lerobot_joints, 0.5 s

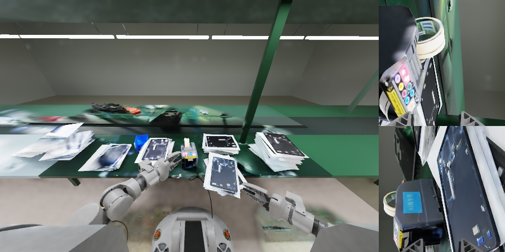R joints -117 -34 28 -97 103 -53 25, 212 -279 101, 74 62 -26, -20 -17 -96, 29. L joints 106 36 1 -132 -117 10 14, 333 82 205, 80 -54 -24, 20 -13 97, 38. Base. Camera -119 25 672, 87 0 -50, 0 -100 0
{"right_j1.pos": -116.8, "right_j2.pos": -34.1, "right_j3.pos": 28.2, "right_j4.pos": -97.2, "right_j5.pos": 103.4, "right_j6.pos": -53.3, "right_j7.pos": 25.2, "right_grip.pos": 24, "left_j1.pos": 105.9, "left_j2.pos": 35.7, "left_j3.pos": 1.1, "left_j4.pos": -131.8, "left_j5.pos": -117.4, "left_j6.pos": 10.4, "left_j7.pos": 13.5, "left_grip.pos": 32, "forward.pos": 0.0, "left.pos": 0.0, "turn_left.pos": 0.0}

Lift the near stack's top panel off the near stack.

{"right_j1.pos": -112.6, "right_j2.pos": -36.7, "right_j3.pos": 23.8, "right_j4.pos": -88.3, "right_j5.pos": 95.5, "right_j6.pos": -53.5, "right_j7.pos": 38.9, "right_grip.pos": 25, "left_j1.pos": 104.7, "left_j2.pos": 34.4, "left_j3.pos": 5.5, "left_j4.pos": -128.9, "left_j5.pos": -113.7, "left_j6.pos": 11.6, "left_j7.pos": 7.6, "left_grip.pos": 32, "forward.pos": 0.0, "left.pos": 0.1, "turn_left.pos": 0.0}
